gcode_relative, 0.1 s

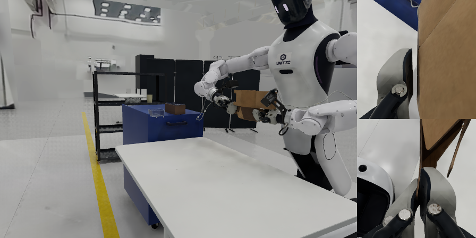R 338 -98 233, -18 89 -43, 98 20 0, 0. L 335 30 231, 24 -97 1, -84 -20 50, 2. Camera 1152 790 377, -48 -86 -16, -88 48 1

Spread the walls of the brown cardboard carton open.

T1 G91 G1 X-1.2 Y-0.3 Z0.1 A0.0 B0.0 C-0.2 S0.0
T2 G91 G1 X1.9 Y0.6 Z-1.9 A-0.8 B3.7 C-0.4 S0.0
